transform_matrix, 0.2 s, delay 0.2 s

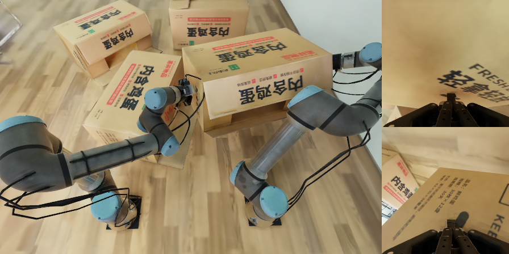R 674 -637 355, 41 78 -47, -86 17 -47, 0. L 500 -20 361, 67 -44 -59, -72 -22 -66, 0. Camera -182 -19 1060, 56 1 -83, -2 -100 -2
right matrix: 0.287 -0.864 0.414 0.674 -0.603 0.174 0.779 -0.637 -0.745 -0.473 -0.471 0.355; gripper: 0.000
left matrix: -0.161 -0.720 0.675 0.500 -0.870 -0.219 -0.441 -0.020 0.465 -0.659 -0.592 0.361; gripper: 0.000

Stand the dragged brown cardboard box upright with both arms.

right matrix: -0.118 -0.832 0.542 0.615 -0.425 0.536 0.730 -0.663 -0.897 -0.145 -0.417 0.392
left matrix: -0.032 -0.811 0.584 0.542 -0.722 -0.385 -0.575 -0.032 0.691 -0.440 -0.573 0.400
